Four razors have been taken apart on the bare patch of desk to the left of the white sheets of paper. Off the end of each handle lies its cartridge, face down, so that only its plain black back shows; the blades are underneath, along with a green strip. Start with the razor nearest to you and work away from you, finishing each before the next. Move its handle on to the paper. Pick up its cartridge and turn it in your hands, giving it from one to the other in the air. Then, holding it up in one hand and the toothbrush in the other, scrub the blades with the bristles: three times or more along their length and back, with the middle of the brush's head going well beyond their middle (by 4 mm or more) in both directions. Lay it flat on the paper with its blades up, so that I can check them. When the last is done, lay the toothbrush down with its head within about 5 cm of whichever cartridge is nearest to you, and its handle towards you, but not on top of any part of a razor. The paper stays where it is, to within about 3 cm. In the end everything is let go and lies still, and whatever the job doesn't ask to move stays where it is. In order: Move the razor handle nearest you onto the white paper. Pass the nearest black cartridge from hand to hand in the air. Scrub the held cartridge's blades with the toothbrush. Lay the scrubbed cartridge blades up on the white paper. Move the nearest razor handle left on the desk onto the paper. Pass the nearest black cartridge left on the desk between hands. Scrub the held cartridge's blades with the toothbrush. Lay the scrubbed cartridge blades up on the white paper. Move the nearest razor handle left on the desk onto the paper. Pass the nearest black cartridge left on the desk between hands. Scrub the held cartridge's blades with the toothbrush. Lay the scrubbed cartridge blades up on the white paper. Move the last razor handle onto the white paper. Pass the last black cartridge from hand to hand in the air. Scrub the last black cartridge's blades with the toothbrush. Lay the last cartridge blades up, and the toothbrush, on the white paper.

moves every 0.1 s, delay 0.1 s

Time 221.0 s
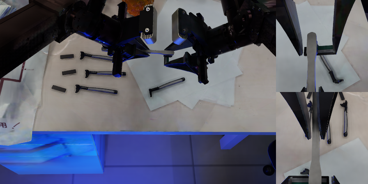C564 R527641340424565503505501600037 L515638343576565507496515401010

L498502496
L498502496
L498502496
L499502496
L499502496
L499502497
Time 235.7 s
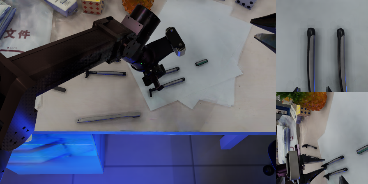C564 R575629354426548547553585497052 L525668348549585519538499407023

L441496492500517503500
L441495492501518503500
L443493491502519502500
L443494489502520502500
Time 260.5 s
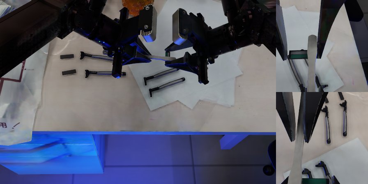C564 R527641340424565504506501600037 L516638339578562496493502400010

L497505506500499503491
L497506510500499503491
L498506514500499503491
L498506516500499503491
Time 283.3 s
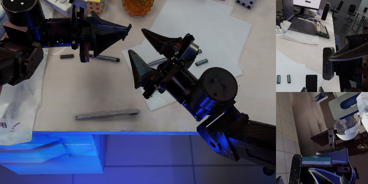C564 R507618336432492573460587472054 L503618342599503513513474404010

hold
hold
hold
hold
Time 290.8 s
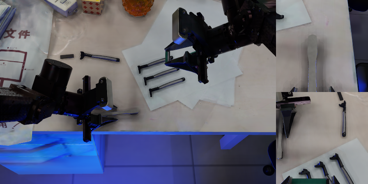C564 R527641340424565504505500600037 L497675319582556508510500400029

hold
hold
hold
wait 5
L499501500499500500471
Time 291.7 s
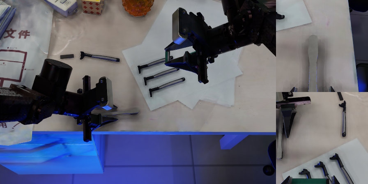C564 R527641340424565504505500600037 L497675319583556508510500401029

L499501500499500500471
L499501500500500500486
L499501500500500500491
L499501500500500500491
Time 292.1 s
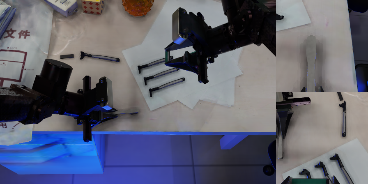C564 R527641340424565504505500600037 L498675319583556508510499400010

L499500500500500500491
L499494500
L498487499
L497473502
L499459506501502499491
L502449516502505499491
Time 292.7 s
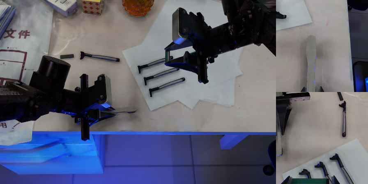C564 R527641340424565504505500600037 L496670320581558508511498401010

L504449521500507500491
L504448524499509500491
L505450524499510500491
L506452522499510500491
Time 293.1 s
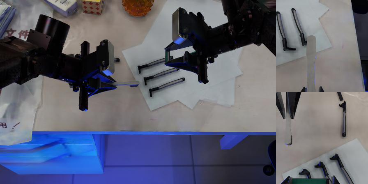C564 R527641340424565504505500600037 L497652331579561505505501400010

L507453521499509499491
L513462515498507498491
L518470509498505497491
L519480502498504497491
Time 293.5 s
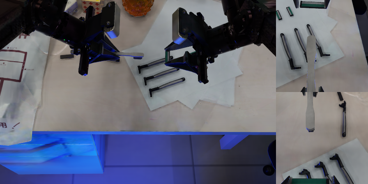C564 R527641340424565504505500600037 L499639342577563499498500400010

L517484500499503497491
L510488499499502497491
L506491498500501496491
L503491498500501496491
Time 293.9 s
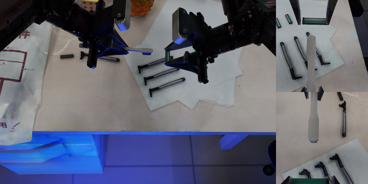C564 R527641340424565504505500600037 L503636343577564496496499400010

L504490499501501496491
L504489499501501496491
L504489499501501496491
L504490499501501496491
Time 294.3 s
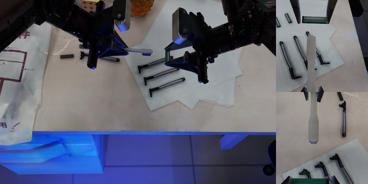C564 R527641340424565504505500600037 L503637342577563496496498400010

L503492499
L501495499
L501497499
hold
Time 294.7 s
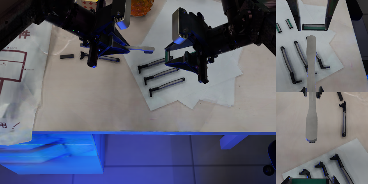C564 R527641340424565504505500600037 L504635342579561496495499400010

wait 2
L508500500
L515500500501501501491
L519502499
L518508499
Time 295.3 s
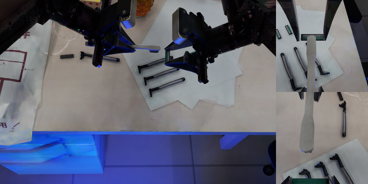C564 R527641340424565504505500600037 L507633342580560496494501400010

L516511501501499503491
L515512503502499503491
L509512504
L504513504
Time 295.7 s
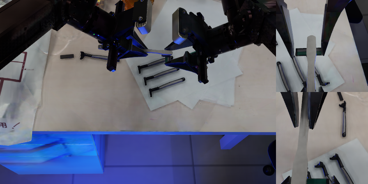C564 R527641340424565504505500600037 L515635340579561495493502400010

L501512506
L500512508
L499510510
L499508512
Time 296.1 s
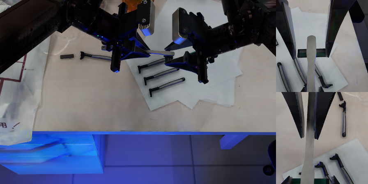C564 R527641340424565504505500600037 L516637342579561496493502400010

L498507506
L497507499
L497506493
L496506489
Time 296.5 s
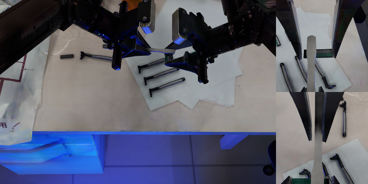C564 R527641340424565504505501600037 L516637343579561496493502400010

L497505488
L498505489
L498505495
L498505500
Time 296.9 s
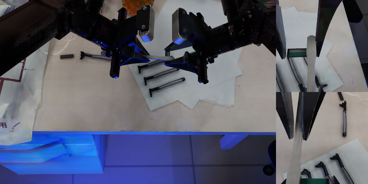C564 R527641340424565504505501600037 L515638338579561496493502400010

L498505506
L498505510
L498506514
L498507515
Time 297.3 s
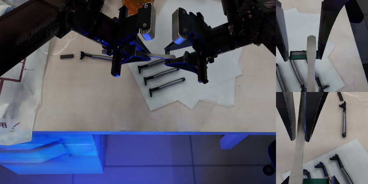C564 R527641340424564504505500600037 L516637340579561496493503400010

L498506513
L499506509
L498506502
L498506497
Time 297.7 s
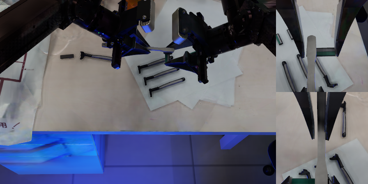C564 R527641340424564504505500600037 L516637344579562497494503400010

L497506491
L497505487
L498505487
L498505489
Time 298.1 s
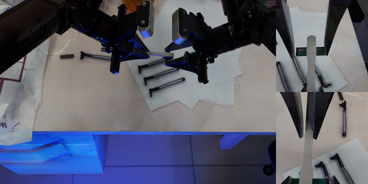C564 R527641340424565504505501600037 L515638341579561496493502400010

L498505495
L498505500
L499505505
L499505510
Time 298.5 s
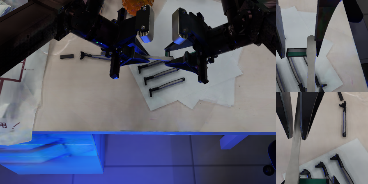C564 R527641340424565504505500600037 L515637338579561496493502400010

L499505514
L498507515499500503491
L497506513
L497507509
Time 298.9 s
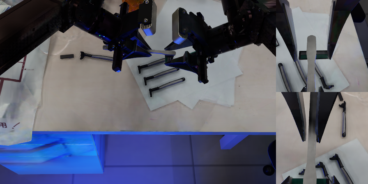C564 R527641340424564504505500600037 L516637343578562496493502400010

L498506502
L498506497
L498506491
L498506487
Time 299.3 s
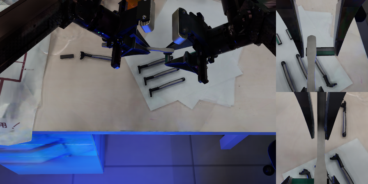C564 R527641340424565504505500600037 L516637344579562496493502400010

L498505486
L498505488
L498505495
L498505500
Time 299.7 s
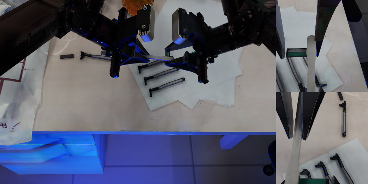C564 R527641340424565504505500600037 L515637338578562495492502400010

L498505505
L499505510
L499506514
L498507515
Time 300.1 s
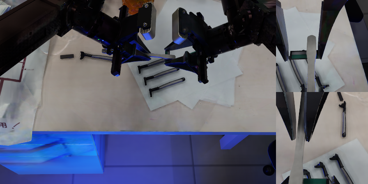C564 R527641340424564504505500600037 L516637339579562496492502400010

L497506512
L498506509
L498506502
L498506497
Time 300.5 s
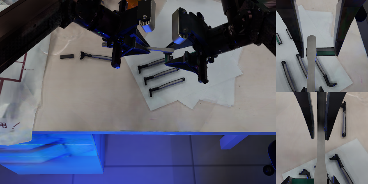C564 R527641340424564504505500600037 L516637344578562496493502400010

L498506491
L497506487
L498505487
L498505489500499503491
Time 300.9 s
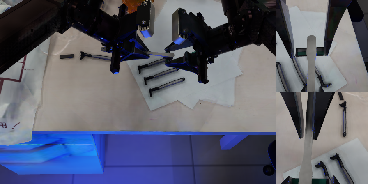C564 R527641340424565504505501600037 L515638340579562495492502400010

L498505495500498503491
L498505499
L498505505
L498505510
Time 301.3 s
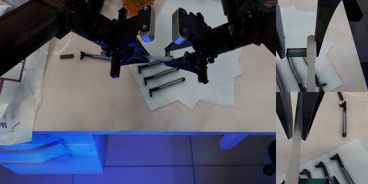C564 R527641340424565504505500600037 L515637338578562496493502400010

L498505514
L498507515
L498507513
L498506509
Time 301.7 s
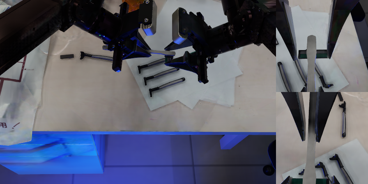C564 R527641340424564504505500600037 L516637343578563496494502400010

L497506502
L498506496
L498506493
L497506491
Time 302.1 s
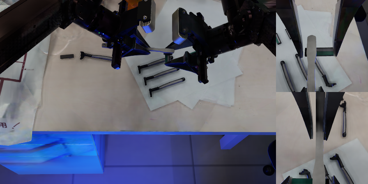C564 R527641340424565504505500600037 L516637344578562496494502400010

L498506494
L498505499
L498505501
L498505501
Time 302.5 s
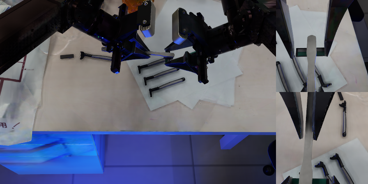C564 R527641340424565504505500600037 L516637341578562495493502400010

L498505501
L498505501
L498505501
L498505501
L498505501
L498504501
L498504501
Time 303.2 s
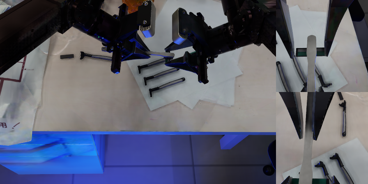C564 R527641340424565504505500600037 L516638341578562496493502400010

L498504500
L498503500
L498503501
L498503501
L498503501
L498502500
L499502500
L499502500
L499502501
L499502501
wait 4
L498497500
L496492500
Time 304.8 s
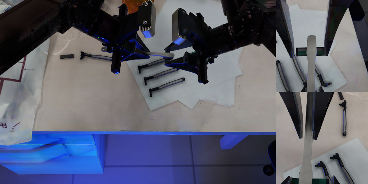C564 R527641340424565504505501600037 L515638341577563496493502400010

L486490497
L477487494
R505504506500506500490 L473499486501500497491
R511510513500512498490 L479508477502500493491
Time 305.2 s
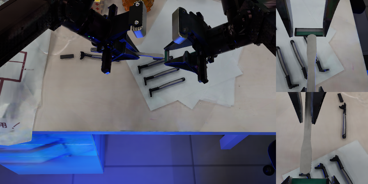C564 R526640340423563504506500600037 L507640340573568497497499400010

R521521525499524497490 L492513471504499488491
R529528535498533496490 L499517470505497486491
R533530543499538497490 L502520470505496486491
R534529545499539497490 L503519471506495486491
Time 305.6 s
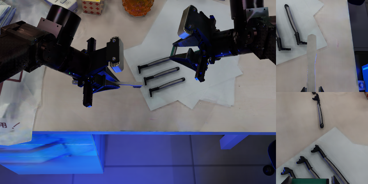C564 R531645347425562521528501596037 L498652329573568500503497400010

R534528545499540498490 L505516479506497487491
R535529544499541498490 L508513487506499487491
R536531543498541498490 L510510496505501489491
R536530542499540498490 L512508500505503490491
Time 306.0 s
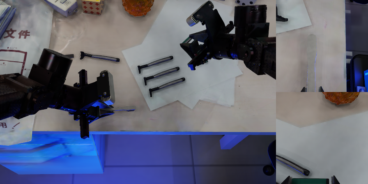C564 R543656364445563555572502570037 L495668318576565509512499401010

R528530533500531498490 L512503502504504491491
R520531524500522498490 L512499501504505491491
R512530514499513497490 L512495501503505491491
R508528509500508497490 L510497499502504493491
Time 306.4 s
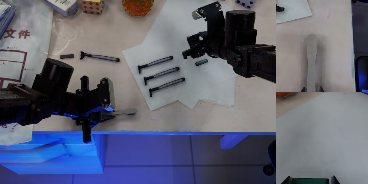C564 R551666375464564569590502544037 L496674319578562511513501401010

R506523505500505497490 L507498498501503494491
R507519503500505497490 L506498497501503495491
R507514502500505497490 L505498497500503497491
R507512501500504497490 L504498496500502497491
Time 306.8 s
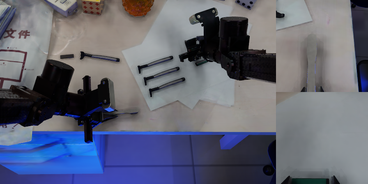C564 R551672376466563569591503542037 L497675319580559510511502401010

R507509500500504496490 L504498496500502498491
R507508500499504496490 L504498496500502498491
R507507500499504496514 L503499496499502498516
R507507500499504497512 L503498496499502498516
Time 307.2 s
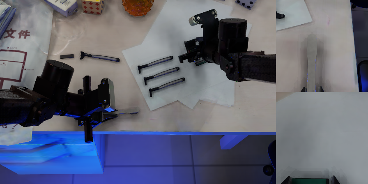C564 R551673376466563570591502542037 L498675319580558511511503401010

R507507500499504497510 L504498495499503498512
R507507500499504496500 L504499492498503498500
R505505500499503497500 L504499492498503498500
R503504499 L504499492498503498500
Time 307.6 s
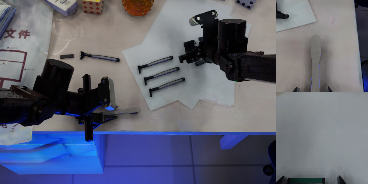C564 R552674377469564570592501540048 L497675320580559512512504401024

R502503499 L504499492498504498500
R501502499 L504499492498504498500
L504499492498504497500
L504499491498503497500
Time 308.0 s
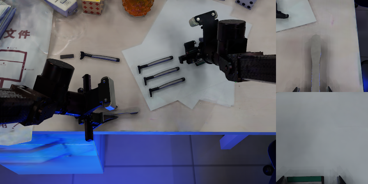C564 R552675376470564570592500540048 L497675320580559512512504401024

L504499492498503497500
L504499492498503498500
L504499492498504498500
L504499492498504498500
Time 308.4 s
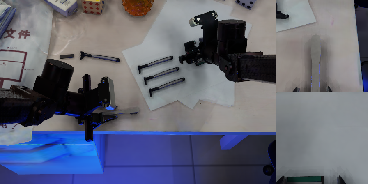C564 R552675377470564570592500540048 L497675320580558512512504401024

L504499492498503498500
L504499492498503498500
L504499492499503498500
R501493499 L504492492499503498500
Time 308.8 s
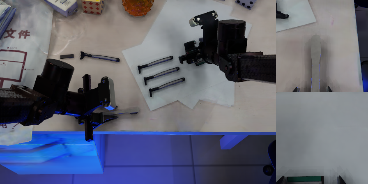C564 R552675377470564570592500539048 L497675320580559512512503401024

R501486498 L504485492498503498500
R504472495499501503507 L502474495498504498500
R507459494499501506507 L503462502500505497500
R513453488493502516500 L501463516502508497500
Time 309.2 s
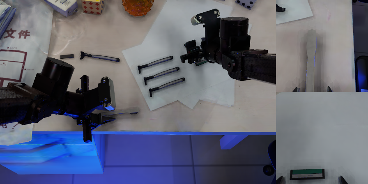C564 R553670374470566569592502539052 L496672319576564510513500401024

R519455482487504525500 L497473525502509499500
R521458476483505530500 L494482527500510501500
R519458474482504532500 L494483528500511501500
R519457473482504533500 L494483530501511501500
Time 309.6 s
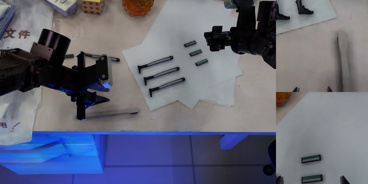C564 R562654368456566561590533528054 L491667330571570506508501400024

R519455473482504533500 L494484530501511501500
R518455473482504533500 L494484531501510501505
R518455473482504533500 L494484531501509501505
R513463477486503527500 L494484532502509501500
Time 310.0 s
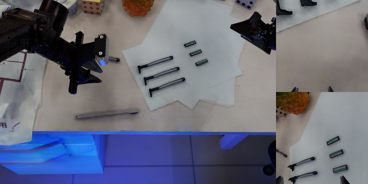C564 R572638360436558551571570509054 L485666343563578499499499400027

R508472483490501521500 L494484533501509501500
R501485491495499512500 L494484533501509501500
R497491496499499506500 L494484532501508501500
R497494499501499503500 L498485524501506499500
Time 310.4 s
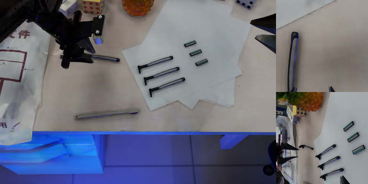C564 R576630355428550548555583496054 L480665356555583494491499400029

R497494499502499503500 L501486516501505497500
R497494499502499503500 L506487508501503495500
R497493500502498502500 L510488503501502493500
R498494500 L512487502502502492500
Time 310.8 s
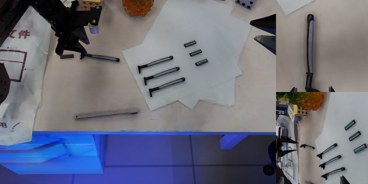C564 R576630354427549547554584496054 L475664363548587490487496401029

R499496500 L513487503503502492500
L513487504503501492500
L513487504503501491500
L512488503502501492500
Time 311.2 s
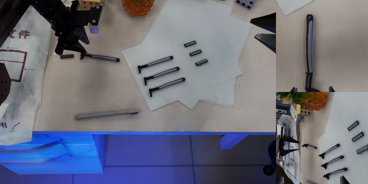C564 R575629354426548547553585498054 L476664363549587490486497401029

L509491501501501494500
L505494500501500497500
L503497500
L501497501
